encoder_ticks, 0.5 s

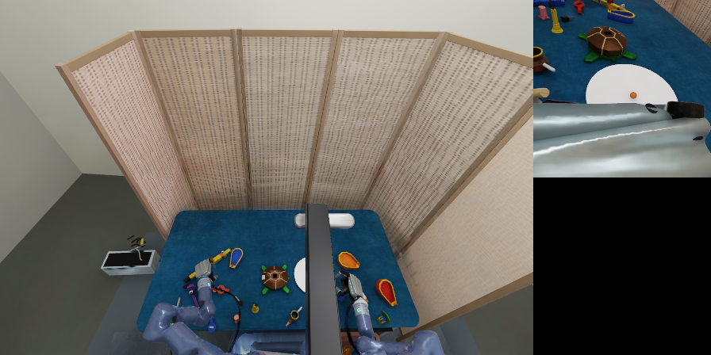R joints 12 -83 10 -107 -56 76 -15, 387 -253 119, 29 82 -49, 96 -23 18, 37, tips -34 79 133, -32 138 133, -28 83 92, -42 84 79, -72 97 93. L joints -34 -86 -15 -90 25 65 26, 427 374 68, 23 -51 -83, 90 44 -2, 37, tips 18 76 126, 15 136 127, 15 85 84, 29 85 71, 58 99 87. Camera -56 73 1302, 70 4 -72, 5 -100 0
2181,1102,2167,833,1410,2917,1875,37,-34,79,133,-32,138,133,-28,83,92,-42,84,79,-72,97,93,1667,1069,1882,1030,2333,2788,2349,37,18,76,126,15,136,127,15,85,84,29,85,71,58,99,87

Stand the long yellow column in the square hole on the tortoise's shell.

2181,1102,2167,833,1410,2917,1875,35,-35,79,133,-32,138,133,-28,83,92,-42,84,79,-72,97,93,1581,1039,1853,1123,2142,2825,2476,41,18,76,126,15,136,127,15,85,84,29,85,71,58,99,87
